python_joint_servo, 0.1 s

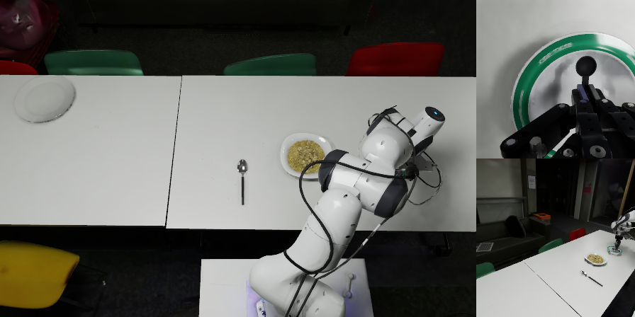R joints -29 46 -15 -87 15 122 -50, 497 -438 58, -11 13 -99, 1 99 13, 6. Camera -121 142 1363, 46 1 -89, 0 -100 -1
arm.servo_j([-0.515, 0.811, -0.263, -1.525, 0.260, 2.133, -0.870])
arm.gripper.move(0.006)

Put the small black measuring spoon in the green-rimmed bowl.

arm.servo_j([-0.529, 0.865, -0.235, -1.489, 0.293, 2.170, -0.881])
arm.gripper.move(0.000)
